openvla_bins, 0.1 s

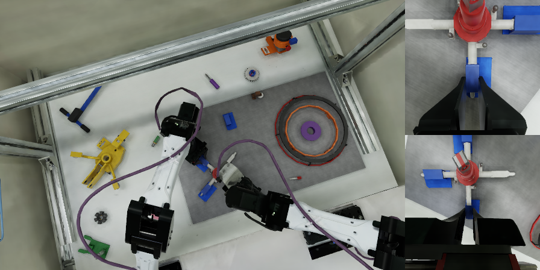R 115 179 907, -37 -17 91, 65 -75 12, 17. L -8 78 928, 14 28 95, -64 76 -13, 17. Camera 956, 0 -19 -98

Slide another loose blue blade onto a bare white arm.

127 127 128 128 128 128 0 128 128 128 128 128 128 0
